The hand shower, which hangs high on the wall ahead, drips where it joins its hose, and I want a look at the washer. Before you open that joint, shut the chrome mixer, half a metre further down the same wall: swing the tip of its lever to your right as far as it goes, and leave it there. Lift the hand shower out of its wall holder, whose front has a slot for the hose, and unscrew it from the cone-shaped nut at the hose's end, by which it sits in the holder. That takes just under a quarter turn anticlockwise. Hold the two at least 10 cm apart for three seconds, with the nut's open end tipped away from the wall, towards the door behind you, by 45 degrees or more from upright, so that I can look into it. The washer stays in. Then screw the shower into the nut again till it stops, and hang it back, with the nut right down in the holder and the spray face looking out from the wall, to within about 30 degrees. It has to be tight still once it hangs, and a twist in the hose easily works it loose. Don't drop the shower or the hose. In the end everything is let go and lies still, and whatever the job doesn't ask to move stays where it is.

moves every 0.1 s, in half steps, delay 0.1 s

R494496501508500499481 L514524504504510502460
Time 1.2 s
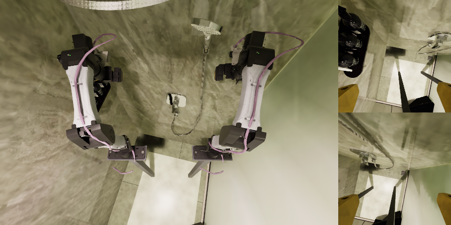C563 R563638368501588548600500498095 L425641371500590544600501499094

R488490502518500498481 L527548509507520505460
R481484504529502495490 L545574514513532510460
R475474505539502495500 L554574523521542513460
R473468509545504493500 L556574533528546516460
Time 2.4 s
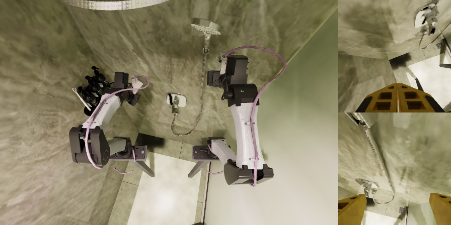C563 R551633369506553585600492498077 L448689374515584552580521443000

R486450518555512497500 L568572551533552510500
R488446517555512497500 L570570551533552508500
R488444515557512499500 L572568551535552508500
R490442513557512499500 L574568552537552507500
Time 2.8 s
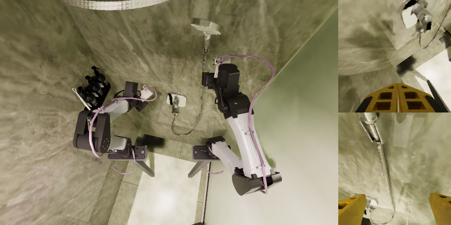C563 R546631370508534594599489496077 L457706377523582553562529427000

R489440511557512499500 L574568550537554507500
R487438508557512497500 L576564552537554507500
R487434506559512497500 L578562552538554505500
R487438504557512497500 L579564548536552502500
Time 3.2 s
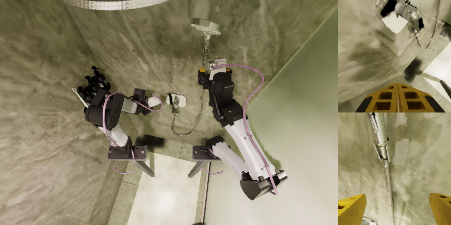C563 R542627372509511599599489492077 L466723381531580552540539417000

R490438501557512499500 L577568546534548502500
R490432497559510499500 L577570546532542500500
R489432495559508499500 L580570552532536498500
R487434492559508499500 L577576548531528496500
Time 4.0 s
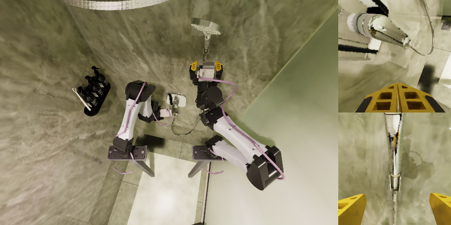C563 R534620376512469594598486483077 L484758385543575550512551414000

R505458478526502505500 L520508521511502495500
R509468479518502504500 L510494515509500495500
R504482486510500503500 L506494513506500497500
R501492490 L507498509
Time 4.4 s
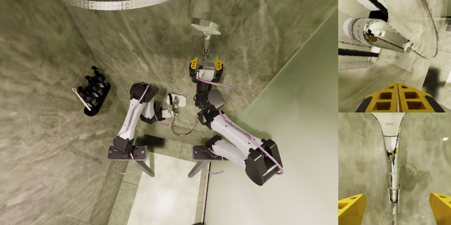C563 R535616374514460591598490481077 L486759387544573553511554416000

R501496492 L505500507
R501498494 L503502504
L502504500
L500504496
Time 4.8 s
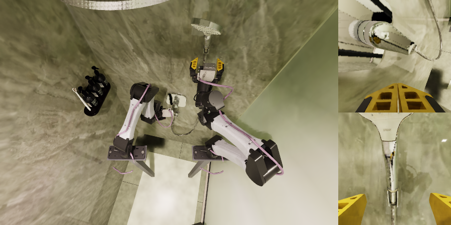C563 R535615373514458590598491481077 L486758388545571554512555418000

L500504496
L500502498
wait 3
R499494512 L503518510502500498500
R497488524 L504536519504500497500
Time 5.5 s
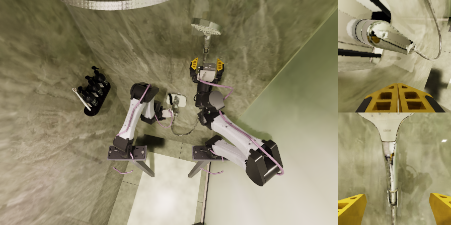C563 R535615373514458590598491481077 L486759388545571554512555418000

R495478538 L504556531506500497500
R496464546 L504564537508500497500
R498458550 L508558549511500495500
R496462552502498500500 L509550558513500496500
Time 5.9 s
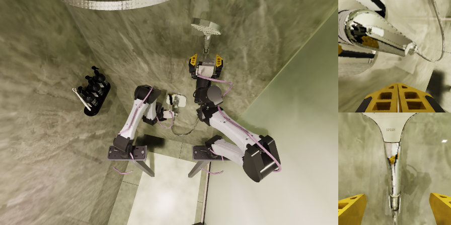C563 R534613378514459590597489480077 L488769392545570556513557419000

R498458550 L511528558510500497500
R500460552 L514512552506502499500
R502464553502496502476 L521504529
R504466553500496502476 L527508507
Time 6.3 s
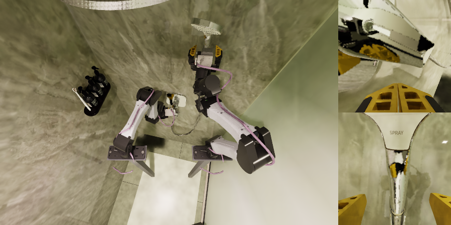C563 R534608387515459590597489479065 L492773403547564561515562423000

R504470547500496502488 L530526486
R503474543 L533540478494500503500
R501484528500496502487 L535544478494498503500
R500488518501496504487 L532540482494498501500
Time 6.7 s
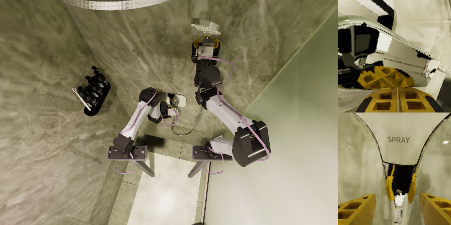C563 R534605393514459590597488480047 L497777401547565560513562423000

R503490510501496504493 L540526485
R505488509 L546516490
R505490509 L535508492
R505490509 L539502493
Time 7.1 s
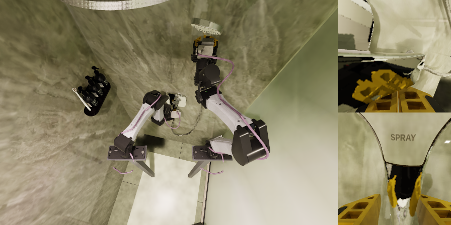C563 R534605394513459590598489481041 L502782399545567560514561422000

R503490506 L541496495
R501494504 L543492495
L538490499
L534482502
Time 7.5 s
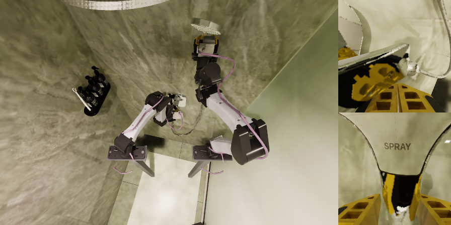C563 R535604394513459590598490481041 L505783397545568558513559421000

L530478506504502497500
L529472510504502497500
L529468510504500497500
L529464514505500495500
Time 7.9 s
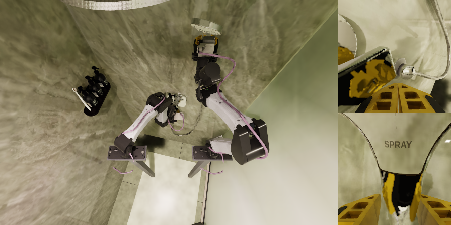C563 R535604394513459590598490481041 L507783395545569558512559420000

R500500500500500500460 L524462517507500495500
R500500500500500500460 L522462521507500495500
R496502501500500498473 L519462523507500495500
R496500501500500498473 L519460523507500495500
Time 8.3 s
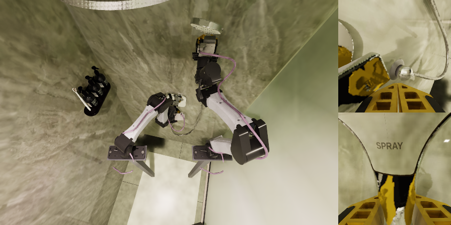C563 R535604394514459590598491481028 L508783395544569557512559420000

R496500500500500498473 L519462523507500495500
L519462523507500495500
L519462523507500495500
L519464523509500493500
L517468522509500493500
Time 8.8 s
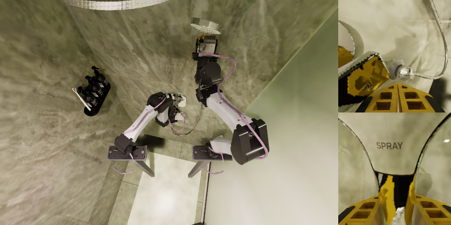C563 R535604394514459590598491481028 L508783394544570556512557419000

L517468522511500491500
L517470522511500491500
L517470522511500491500
L517470522509500493500
L518472520509500493500
L505488525509500493500
L493504527509502493500
R500494500 L484512518509502493500
R500486498504500500490 L477522507511502493500
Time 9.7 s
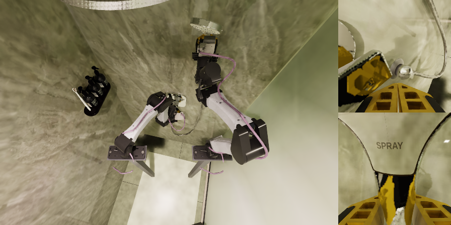C563 R535604394514459590598491481028 L507782395544570556512557419000

R503476492508498503490 L473524476511502493500
R504464486512498503490 L469528442507502495500
R502462486512498503490 L468532434
R502450480517496506490 L455522420494502503500
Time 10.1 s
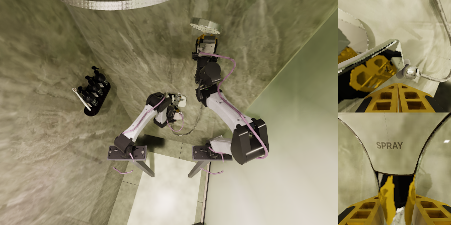C563 R535604394514459590598490480028 L506778395548561563517564425000

R503438474521496507490 L443518408485502510500
R506428470525496507490 L428512396476500515500
R506426468525496509490 L434524413474500517500
R506420467527496509490 L440524430472500517500
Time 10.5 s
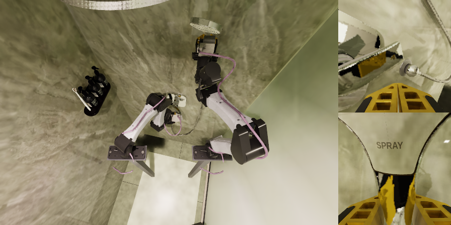C563 R535604395514459590598490480028 L503769389550558564518566427000

R507416463529496510490 L439534436470500518500
R509412461531496510490 L434540431465500522500
R509412461533496510490 L437556436465500522500
R509410459533496512490 L435566438465500524500
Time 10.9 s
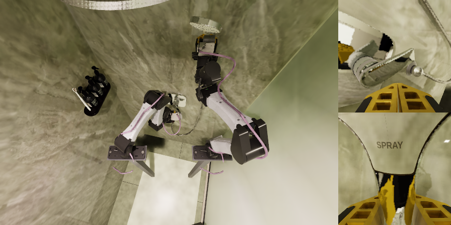C563 R535604395514459590597490480028 L503759389552555565519567428000

R509408457535494512490 L434576433463500526500
R509406457535494512490 L430580427460500527500
R510404455535494512490 L434578429461500525500
R510402455537494513490 L436578432463500526500
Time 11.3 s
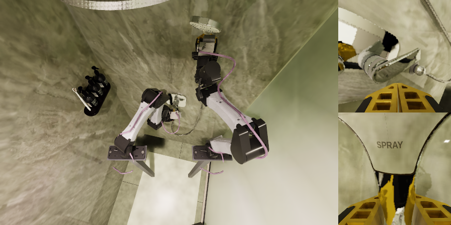C563 R535604395514459590597489480028 L502757388552556564519566427000

R510402453537494513490 L436578432463500526500
R510400453537494513490 L436580432463502526500
R508400453539494513490 L438582432463502526500
R510400453539494513490 L442588432463502526500
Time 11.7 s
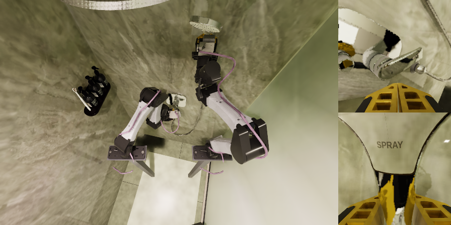C563 R535604395514460590597489480028 L500754388552556564520565427000

R510400451539494513490 L444592431463502526500
R510400451539494513490 L444594431463502526500
R510400451539494513490 L444596431463502526500
R510400451539494513490 L444594433465500526500
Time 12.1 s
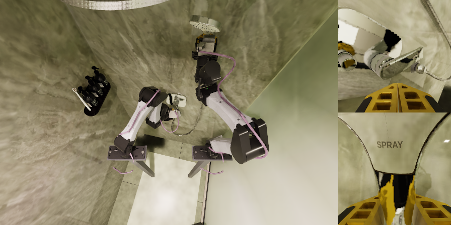C563 R535603395514460591597489480028 L499754388552558563519564425000

R510402451539494513490 L449588437467500524500
R510404451539494513490 L458578444471500521500
R512406449541494513490 L467564454476500517500
R512408449541494513490 L478542469482500512500
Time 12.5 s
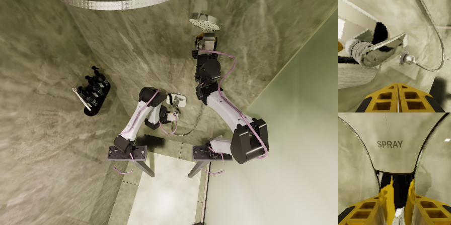C563 R535603396514461591597488480028 L495761383548566557515558420000

R513408447541494513490 L490522485491500507500
R510410449541494513490 L497510494
R512420449537496513490 L500504498
R514464465523500511490
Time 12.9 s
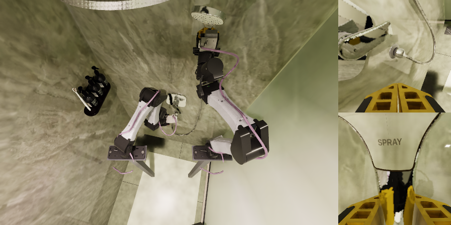C563 R535586388511444582599497484028 L493765380545572553512554417000

R509538509494506503490
R496586552470510496490 L502498502
R492600567463510493490 L502498502
R492594564463510493490 L502498502
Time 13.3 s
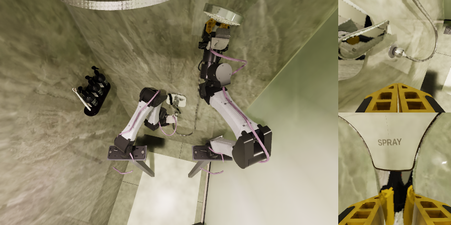C563 R537581383514435575599503485028 L493765379545572553512554417000

R494574550468508494490 L501496504
R496544530478504495490 L503496504
R499520512488502497490 L503496504
R499510506494500497490 L501496504
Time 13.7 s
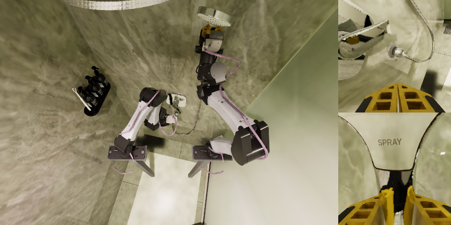C563 R536590389515444582598499482028 L493765379545572553512554417000

R500506504 L502496502
L502496502
L502496502
L502498502
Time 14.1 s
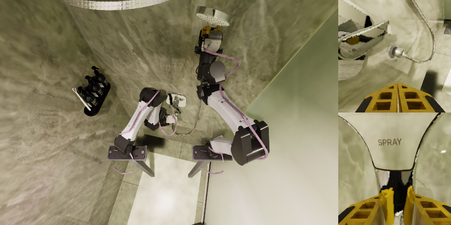C563 R536591390514446583598498482028 L493765380545572553512554417000

R500496496
R500496496
R499496496
R499496496
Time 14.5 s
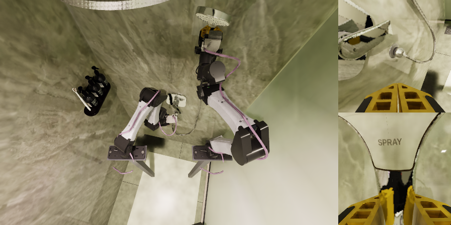C563 R536591390514446583598498482028 L493765380545571554512555417000

R499494496
R500494496 L500466496499504492500
R500494496 L499432492498506486500
R500494496 L504386486497510475500
R500494496 L511348495500514466500
R500494496 L516334498501516462500
